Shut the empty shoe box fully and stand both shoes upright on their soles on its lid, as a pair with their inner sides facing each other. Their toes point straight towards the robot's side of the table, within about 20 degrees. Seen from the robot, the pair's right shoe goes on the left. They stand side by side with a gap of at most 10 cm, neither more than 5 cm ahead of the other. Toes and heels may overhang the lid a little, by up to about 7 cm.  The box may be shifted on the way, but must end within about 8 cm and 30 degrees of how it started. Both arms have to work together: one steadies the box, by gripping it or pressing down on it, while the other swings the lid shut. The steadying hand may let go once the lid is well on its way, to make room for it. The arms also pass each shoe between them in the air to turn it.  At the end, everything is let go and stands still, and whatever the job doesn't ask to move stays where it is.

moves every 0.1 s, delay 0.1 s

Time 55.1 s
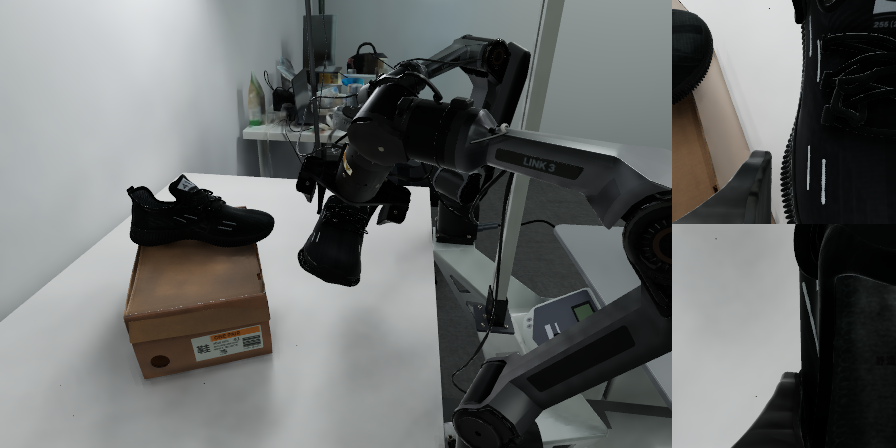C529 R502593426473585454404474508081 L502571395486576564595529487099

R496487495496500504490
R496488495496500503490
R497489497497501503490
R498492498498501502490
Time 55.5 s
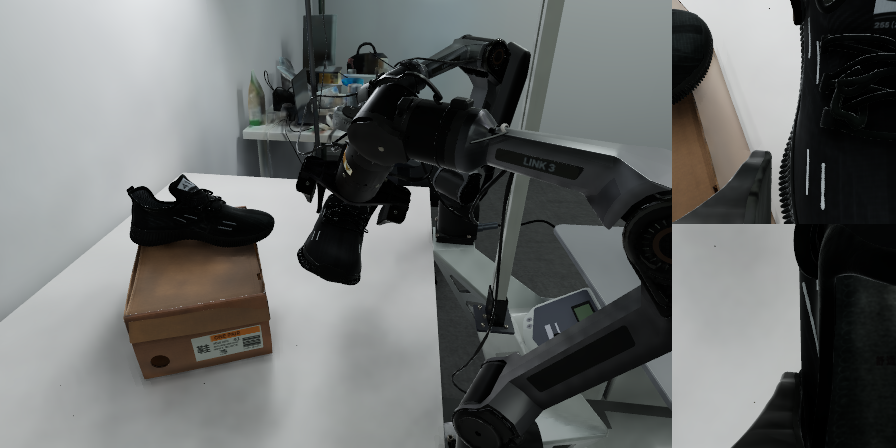C529 R502592426473584453404473508081 L502571395486576564595529487099

R498495499
R499498500
hold
hold
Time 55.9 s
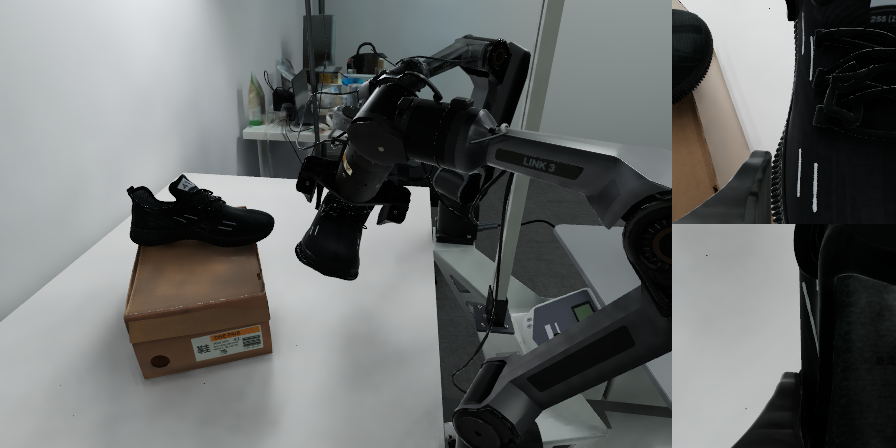C529 R501590425471583452404472509081 L502571395486576564595529487099

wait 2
L499504503
L498508507501499500500
L496517514
L494524519
L493526522
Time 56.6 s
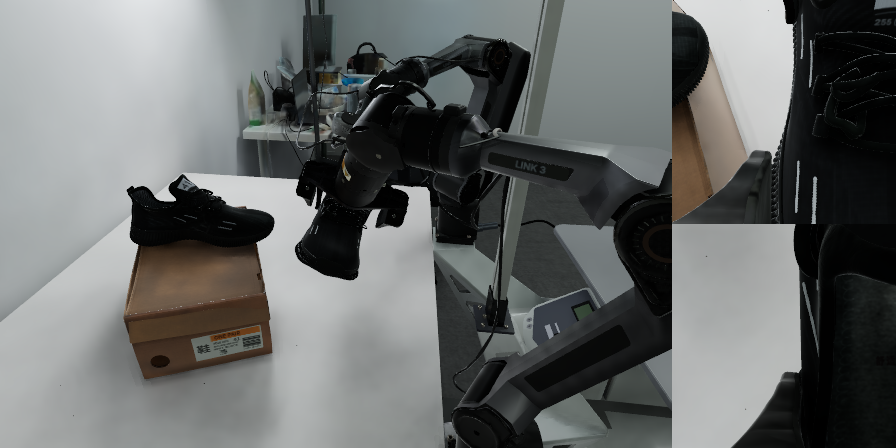C529 R501590425471583452405472509081 L502574398486575564595528488099

L493524520500498500500
L494518516
L495514514
L496511512
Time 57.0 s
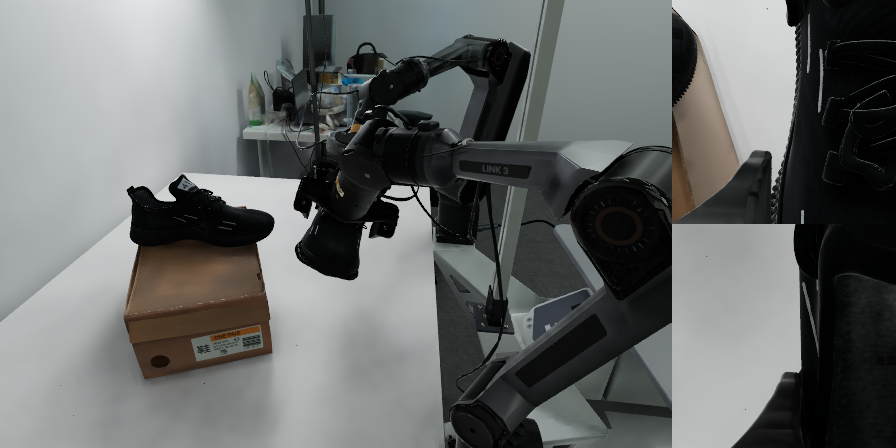C529 R501590425471583452405472509081 L500582404486576564595528489099

L497510510
L497508508
L498507507
L498505505
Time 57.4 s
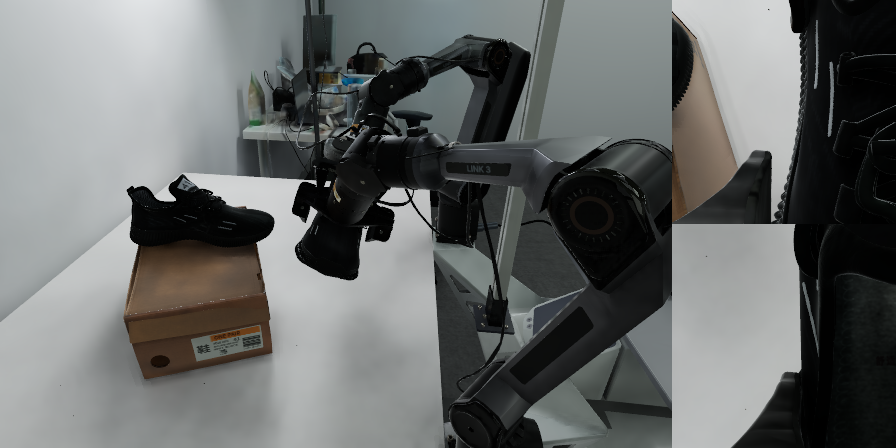C529 R501590425471583452405472509081 L499586407485576564595528489099

L499505505
L499505505
L499505506
L499503505
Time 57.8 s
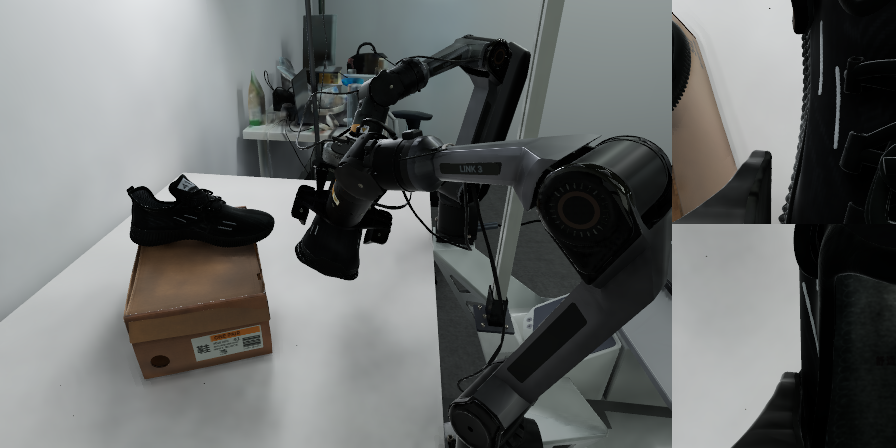C529 R501590425471583452405472509081 L498588408485576563595528489099

L500501503
hold
hold
hold
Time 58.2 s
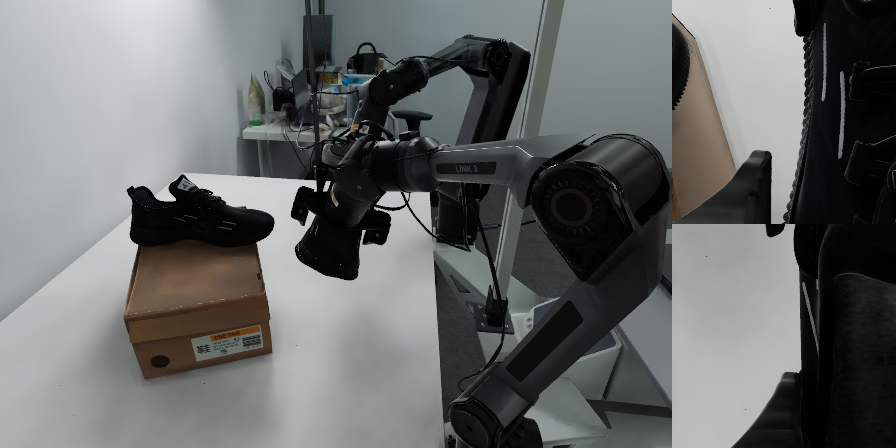C529 R501590425471583452405472509081 L498588409485576563595528489099

L500499501501500501460
L500499501501500501460
L499499500501500501466
L499499500501500500466
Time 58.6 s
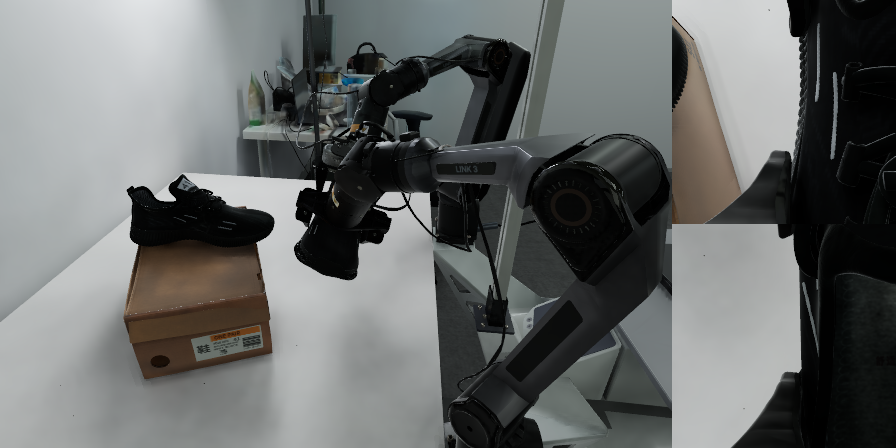C529 R501590425471583452405471509081 L498588409485576564595528489087

L499499500501500500466
hold
hold
hold
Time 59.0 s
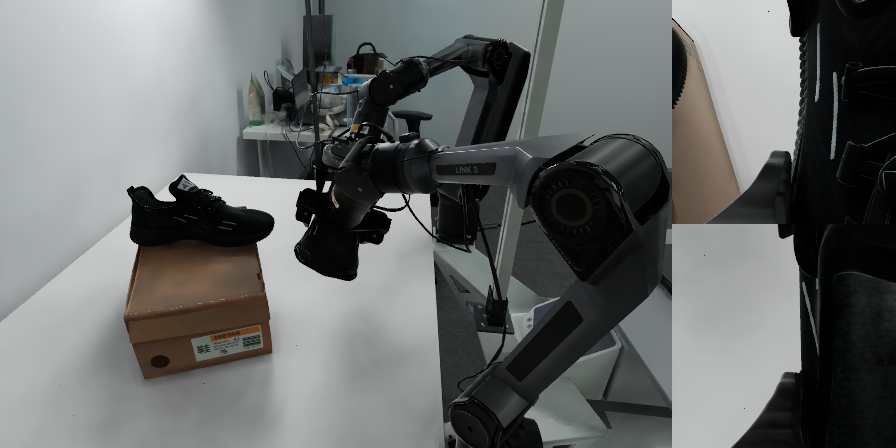C529 R501590425471583452405472509081 L498589409485575564595528489087

hold
hold
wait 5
R501497501500500500520
R502494503500500500520
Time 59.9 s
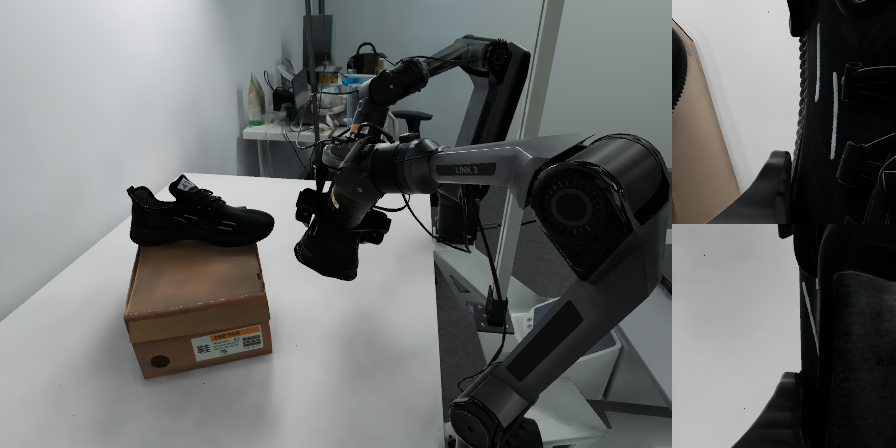C529 R501590425471583452405471509082 L498589409485575564595528489087

R508483510500500500516
R513478518 L500498500
R512486517502499497500
R513486521503500498500 L499496498501496500490
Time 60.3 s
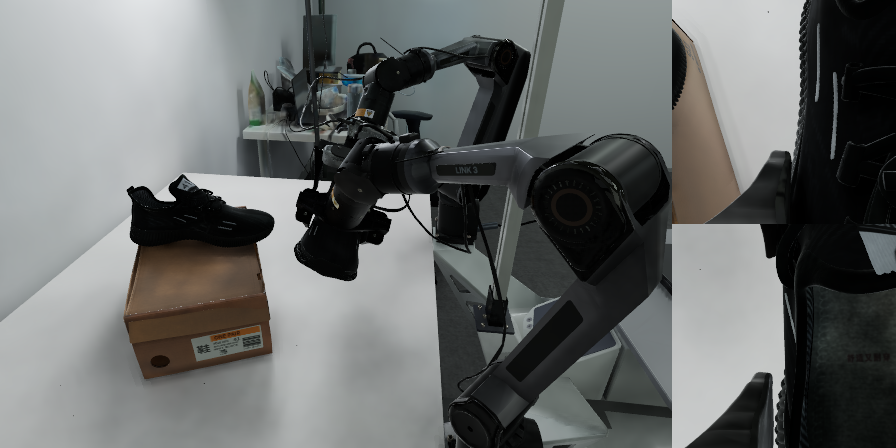C529 R503582427468580450406469510099 L498589409485575564595528489087

R515485526504500498500 L498493497501493500490
R515486525504500499500 L497492496502492500490
R515492532505502501500 L494487494503488500490
R516497538505503502500 L491483492505483500490
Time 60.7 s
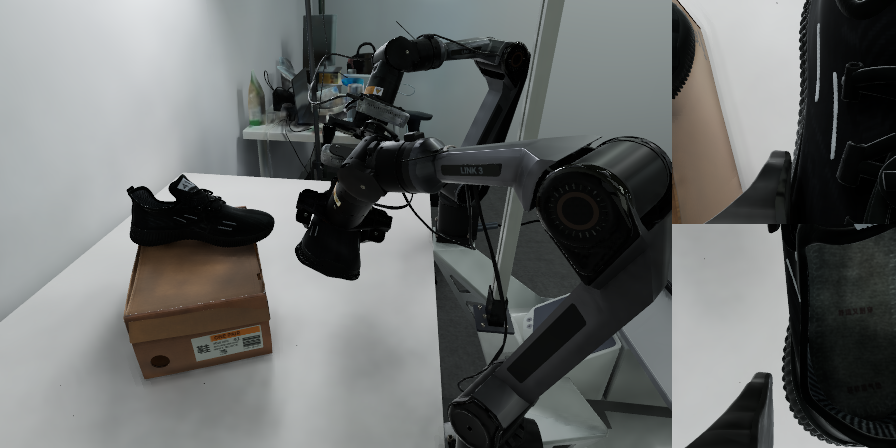C529 R507574434466580450406468512099 L498588408482575563596526496087

R512503531505502501500 L492485494504486501490
R514509532506502501500 L488483493505484501490
R515511535506503502500 L486481491505481501490
R514511533505503501500 L481478490507478500490
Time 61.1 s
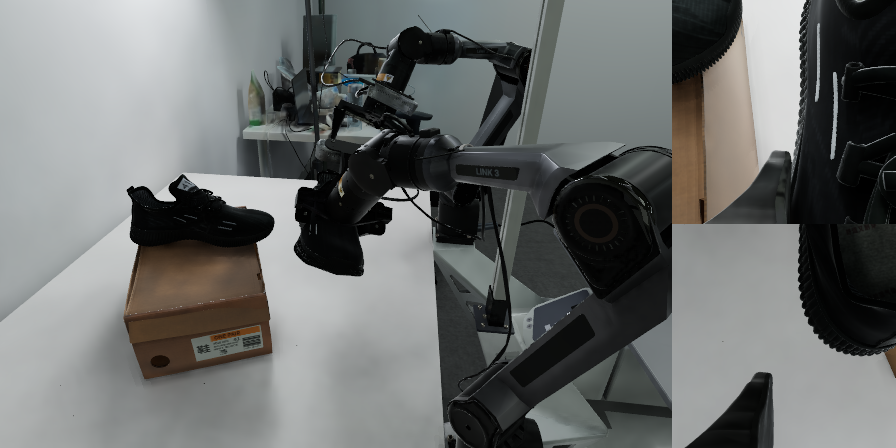C529 R509570444458578454409461516099 L496584405472574561596525513087

R512511526504502500500 L477476490508476501490
R508512514503500498500 L473475490508476501490
R506512507502499496500 L471474491508477502490
R504512504502499495500 L468476491508477502490
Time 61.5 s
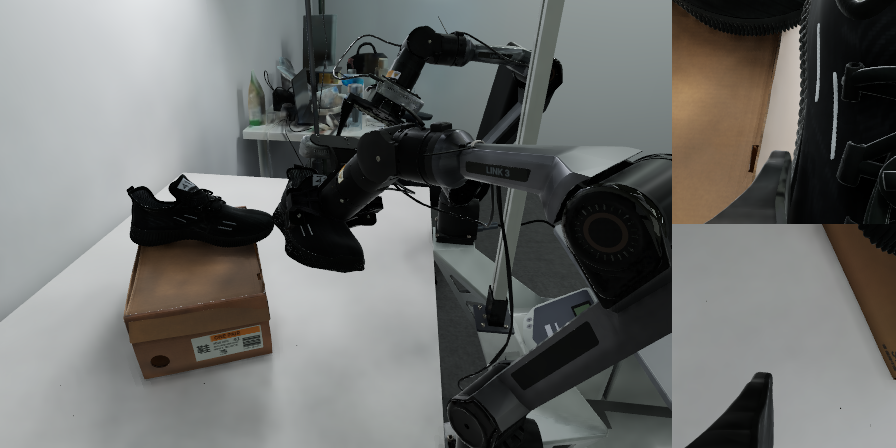C529 R512570452452577457412455518099 L490580401458572555589522540087

R504512503502500495500 L467480491507477501490
R504512503502500495500 L464486491506477501490
R503512503502500496500 L462489492506477500490
R503511503502500496500 L460492492506476500490
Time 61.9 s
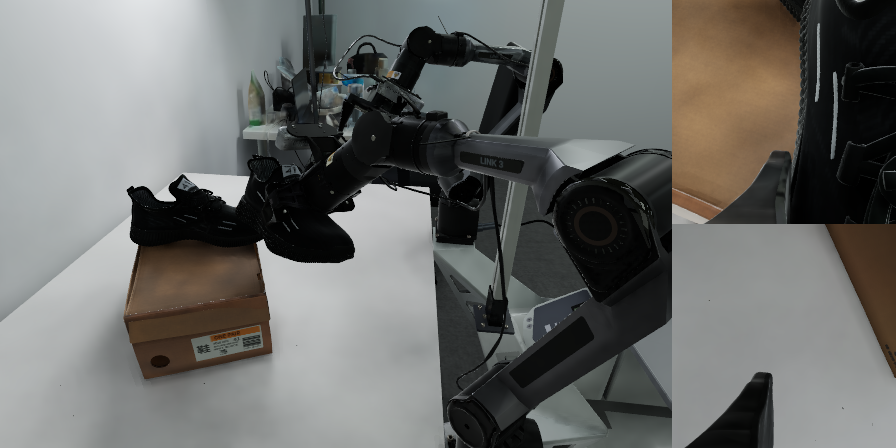C529 R512570452453577457412456517099 L481576398445569547576517563087

R502508503502500497500 L459494493506476501490
R501505502 L458497495505476501490
R500503501 L457499497505477501490
L456502498505477501490
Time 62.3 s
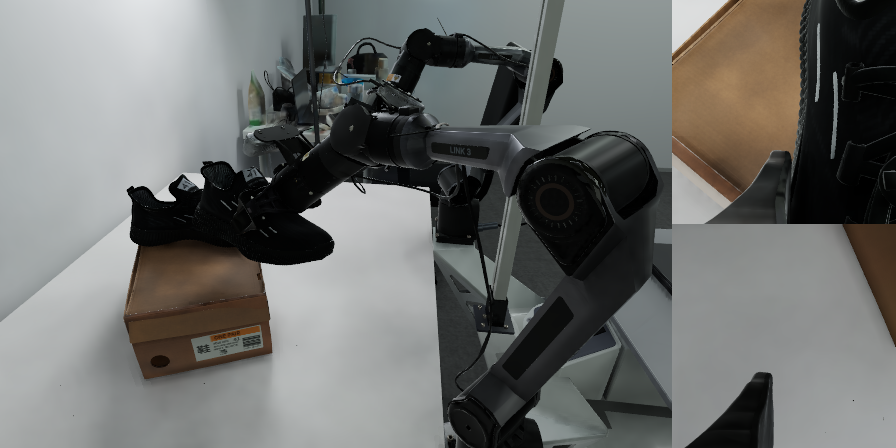C529 R513572452455579459411458517100 L469577396435568535556512582087

L456504499505476501490
L457507501505476501490
L457509502505476501490
L458511503505476501490
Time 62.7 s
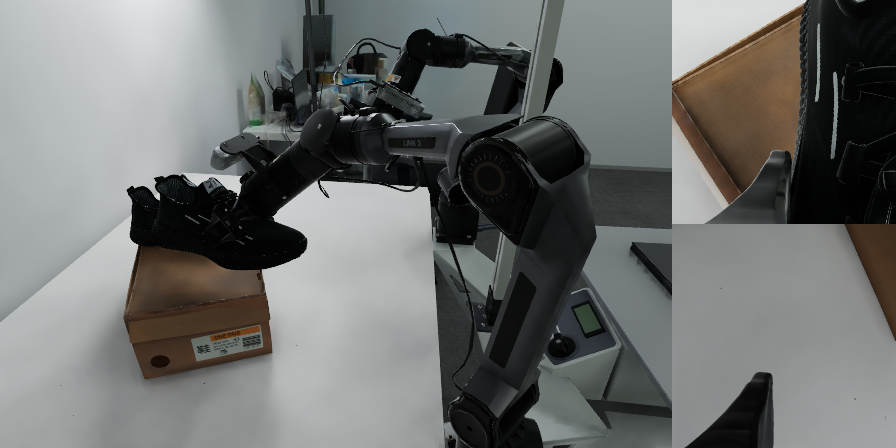C529 R513572453455579459411458517100 L456581397430568520533506594087

L460512503504478501490
L471506501502484502490
L477506500501488503490
L480505499501490503490
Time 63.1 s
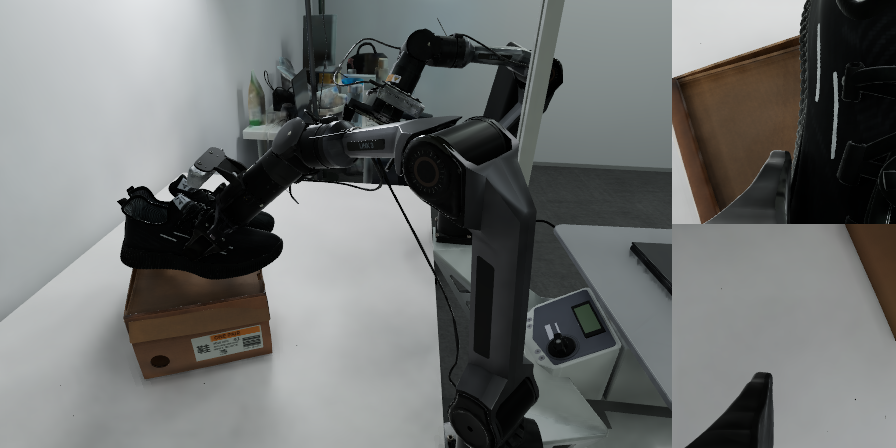C529 R513572452455579459411458517100 L446588400428569507511501599087

L480506499501491503490
L485501498500494503490
L488500497499496503490
L490500496498498503490
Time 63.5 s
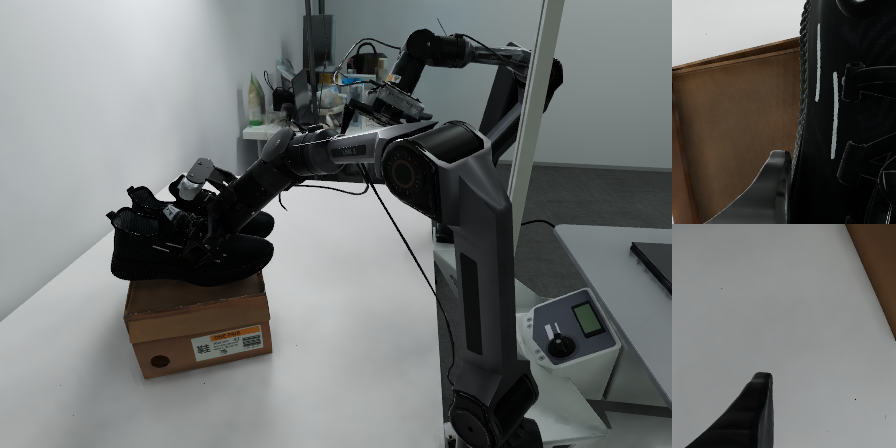C529 R513572452455579459411458517100 L442592401428569503503499600087

L490500496498499504490
L490500496498499504490
L491500498499500504490
L492502498499500503490
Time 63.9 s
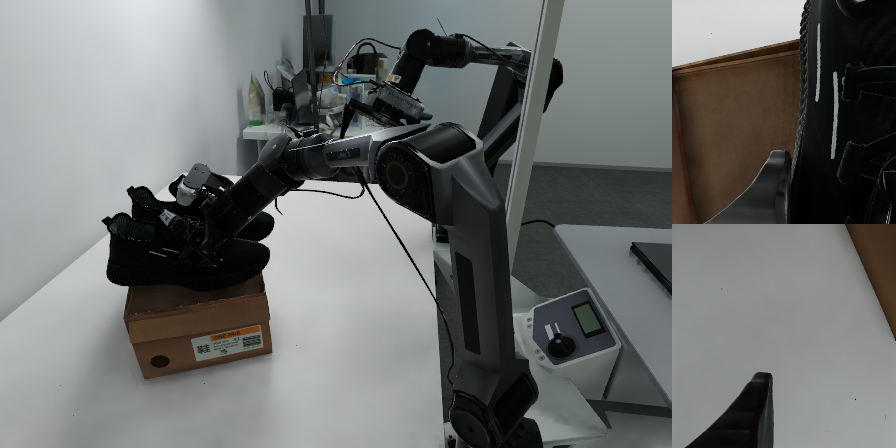C529 R513572452455579459411458517100 L440594400428569501501499600087

L492503499499500503490
L493503498498500502490
L495502498
L496501498
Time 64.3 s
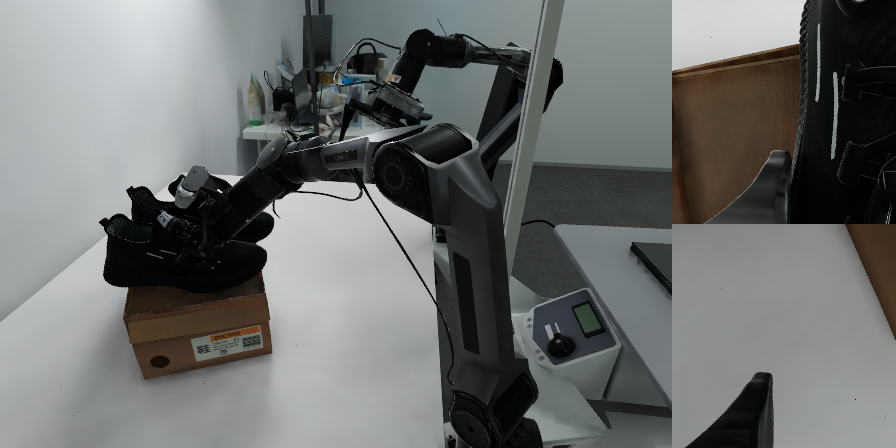C529 R513572452455579459411458517100 L439595400427568501501499600087

L495501498
L496502498
L496501498
L496501498
L497501498
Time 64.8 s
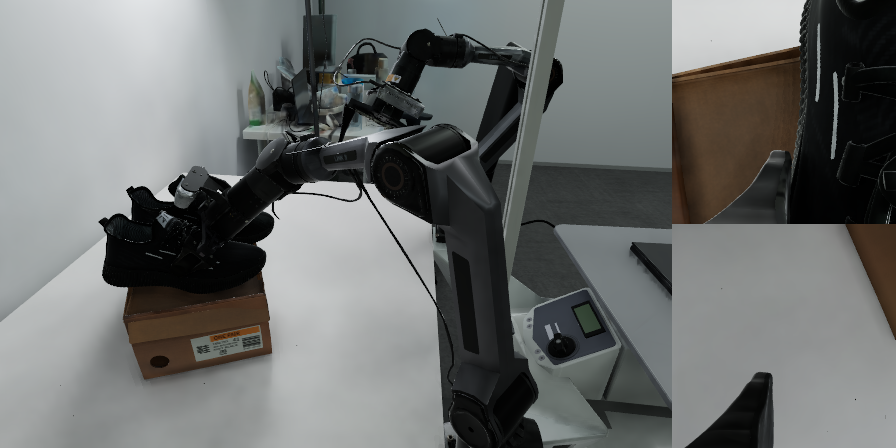C529 R513572452455579459411458517100 L439595400426568501501500600087

L498501498
hold
hold
hold
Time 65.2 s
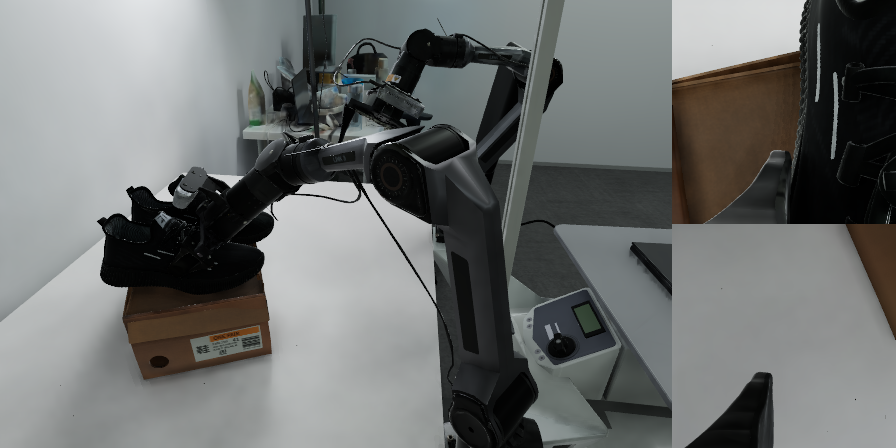C529 R513572452455579459411458517100 L438595400426567501502500600087

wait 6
L502497499500500500514
L503494499500500500514
L509484499500500500511
L515473501
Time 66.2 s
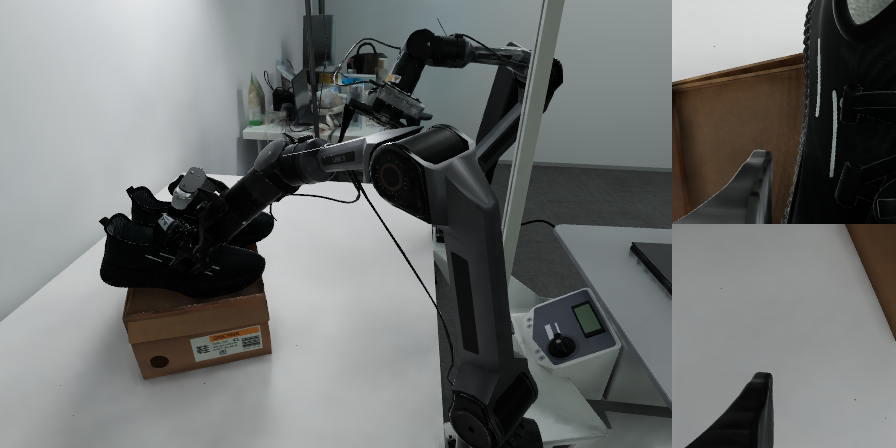C529 R513572452455579459411458517100 L438595400426567500501500600099

L525461501
L534455502
L540463496
L543472490
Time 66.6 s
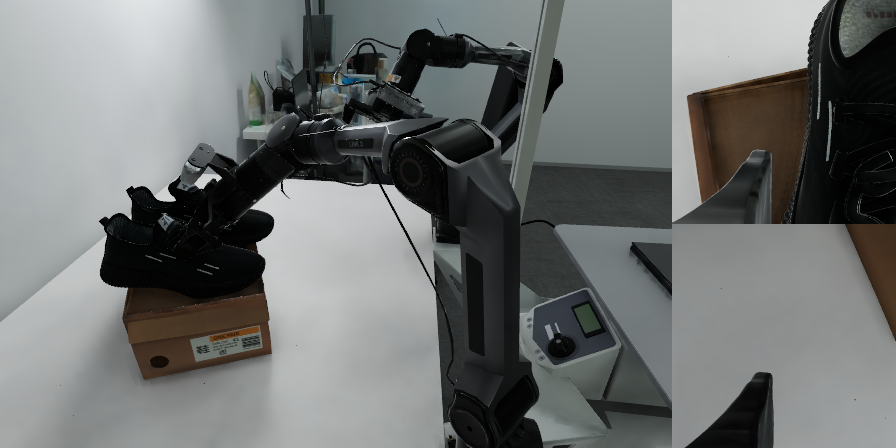C529 R513572452455579459411458517100 L444583399425566500500500600099

L540482487
L537492484
L532497483
L527500484
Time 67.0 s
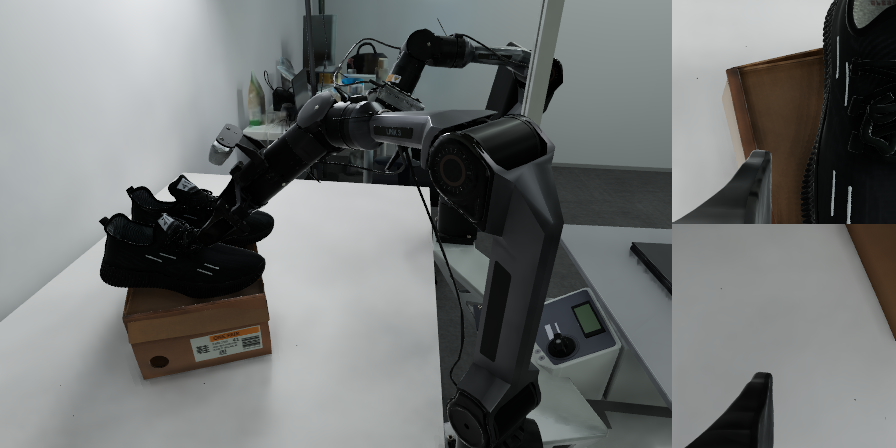C529 R513572452455579459411458517100 L455577394425566501501500600099

L523499486
L519499489
L516499492
L513499494
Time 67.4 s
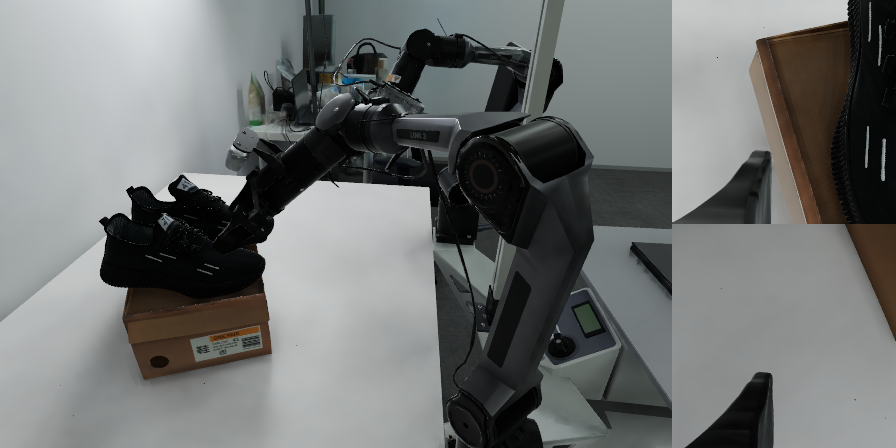C529 R513572452455579459411458517100 L461577389426567501500500600099

L512499495
L512499495
L512500495
L512500495
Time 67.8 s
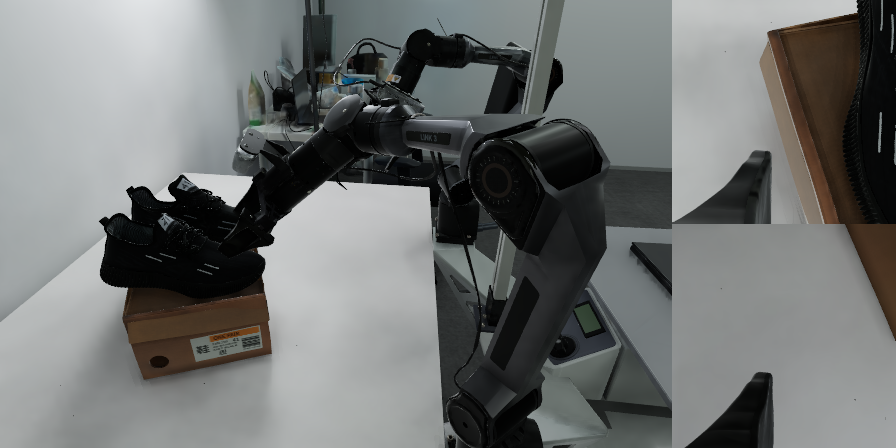C529 R513572452455579459411458517100 L464576387425567501501500600099

L511500496
L509499498
L507499500
L506500501
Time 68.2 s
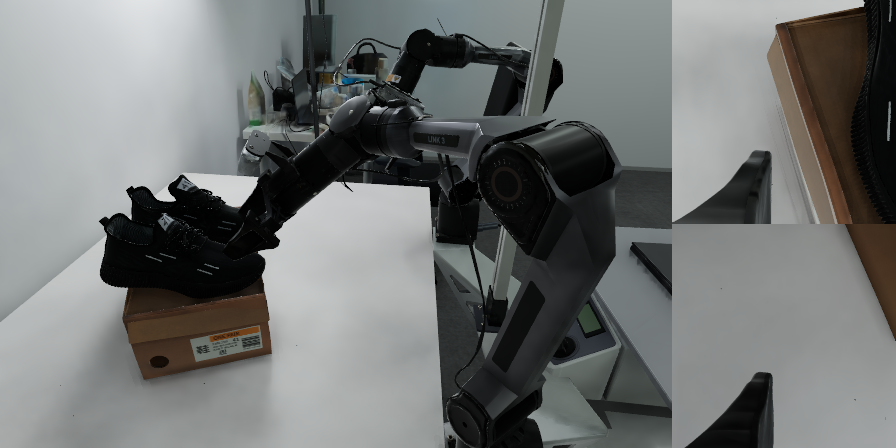C529 R513572452455579459411458517100 L465576385425567501500500600099

L506500501
L506500501
L504500500
L502500500
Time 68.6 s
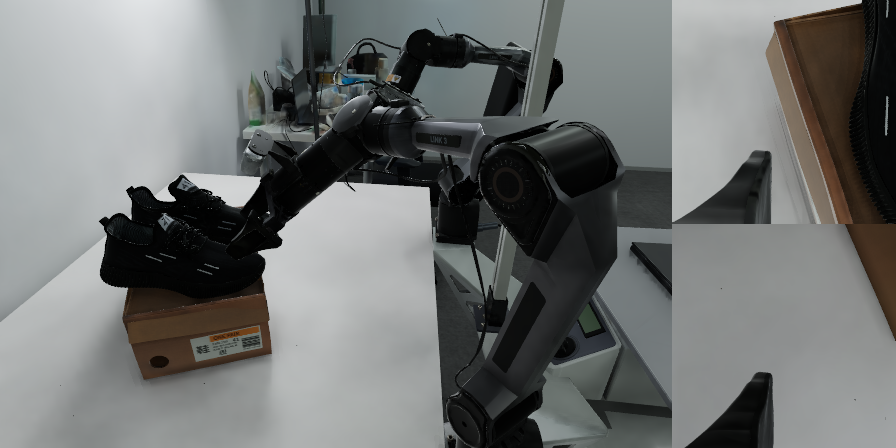C529 R513572452455579459411458517100 L466576386426567501501500600099

hold
hold
hold
hold
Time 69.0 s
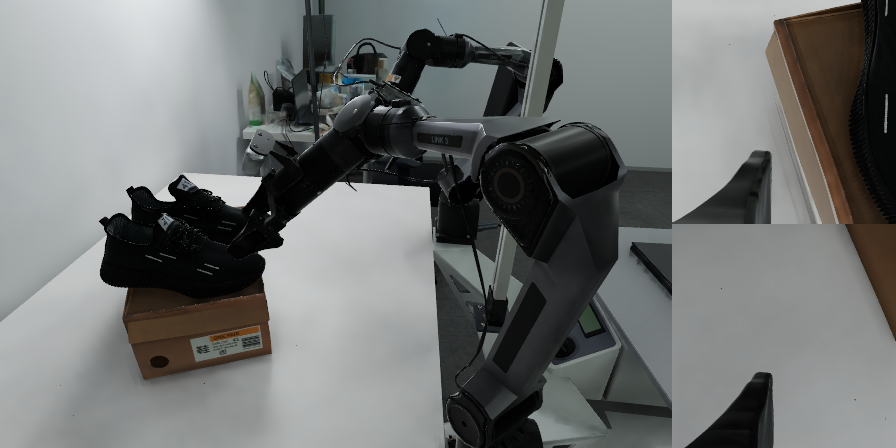C529 R513572452455579459411458517100 L467576386426567501501500600099

hold
hold
hold
hold
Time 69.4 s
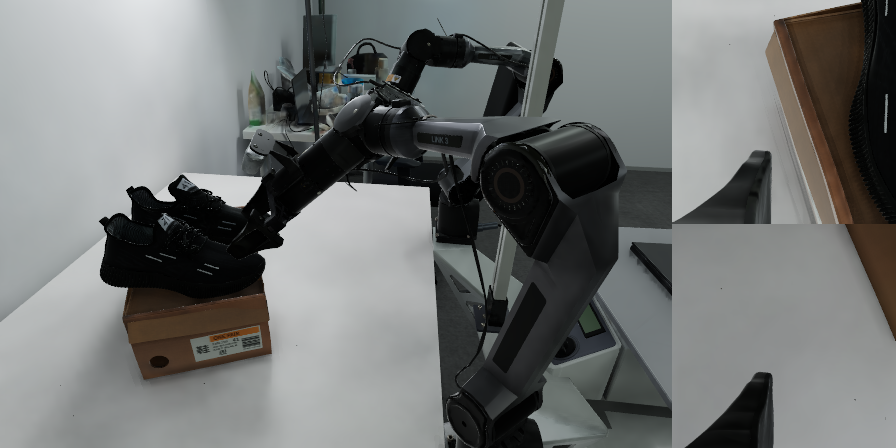C529 R513572452455579459411458517100 L467576386426567501501500600099

hold
hold
hold
hold
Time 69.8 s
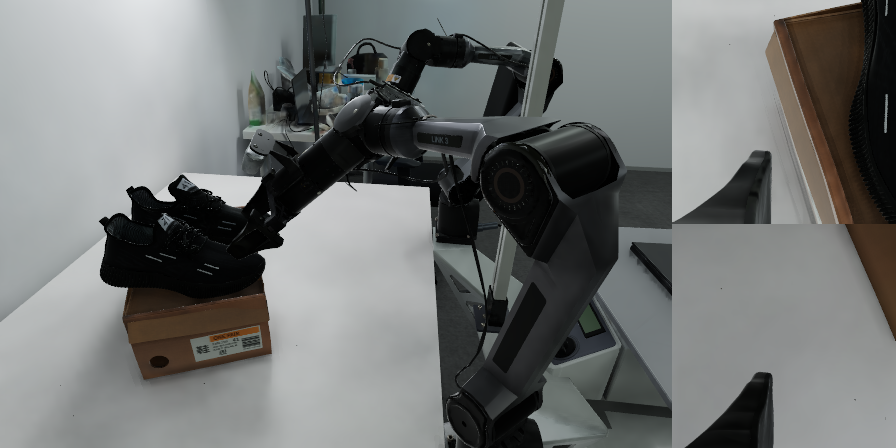C529 R513572452455579459411458517100 L467576386426567501501500600099

done
